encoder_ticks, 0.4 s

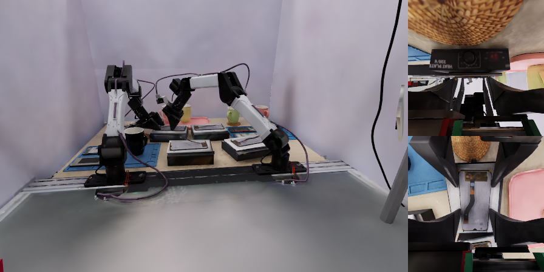R joints 41 144 136 -53 -21 -33, 404 111 72, 10 57 -82, 98 -17 0, 72. L joints 0 133 107 -71 33 -78, 417 184 60, -10 -54 -84, 98 -18 0, 75. Camera -662 72 419, 93 -11 -36, -12 -99 0
2519,3690,3601,1450,1812,1669,72,2048,3556,3270,1243,2418,1160,75

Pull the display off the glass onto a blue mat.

2520,3694,3619,1435,1819,1666,62,2047,3555,3268,1244,2410,1157,62
